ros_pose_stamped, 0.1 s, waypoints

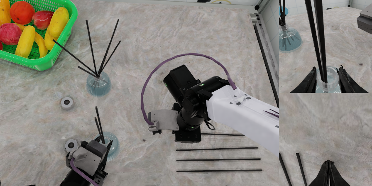R 223 -187 33, 2 0 -100, 100 -4 2, 3. L 180 24 74, 85 -48 -21, -50 -87 -1, 28. Camera 4 -5 708, 45 -9 -89, -3 -100 9
right_pose: {position: {x: 0.2229, y: -0.1868, z: 0.0333}, orientation: {x: 0.720, y: 0.694, z: 0.004, w: 0.007}}
right_gripper: {position: 0.0028}
left_pose: {position: {x: 0.1800, y: 0.0236, z: 0.0742}, orientation: {x: 0.750, y: -0.203, z: 0.610, w: 0.158}}
left_gripper: {position: 0.0284}

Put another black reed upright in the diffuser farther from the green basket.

right_pose: {position: {x: 0.2040, y: -0.1463, z: 0.1333}, orientation: {x: 0.708, y: 0.697, z: 0.086, w: -0.067}}
right_gripper: {position: 0.0005}
left_pose: {position: {x: 0.1803, y: 0.0244, z: 0.0743}, orientation: {x: 0.747, y: -0.205, z: 0.613, w: 0.158}}
left_gripper: {position: 0.0181}
